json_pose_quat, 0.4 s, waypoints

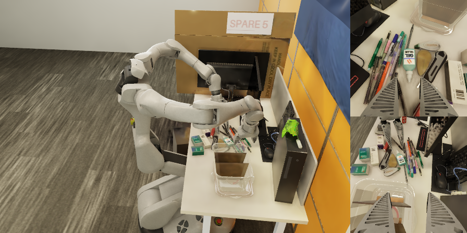R 268 -176 185, 15 40 -90, 98 -15 9, 94. L 256 115 47, 10 -46 -88, -98 -21 0, 55. Base. Camera -365 -1378 1245, 17 81 -56, 98 -20 0
{"right": {"position": [0.268, -0.176, 0.185], "rotation": [0.107, -0.734, -0.642, -0.193], "gripper": 0.094}, "left": {"position": [0.256, 0.115, 0.047], "rotation": [0.152, 0.756, -0.608, 0.188], "gripper": 0.055}, "base": [0.000, 0.000, 0.000]}

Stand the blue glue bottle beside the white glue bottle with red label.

{"right": {"position": [0.268, -0.175, 0.185], "rotation": [0.108, -0.734, -0.642, -0.193], "gripper": 0.095}, "left": {"position": [0.256, 0.112, 0.048], "rotation": [0.155, 0.756, -0.608, 0.189], "gripper": 0.057}}
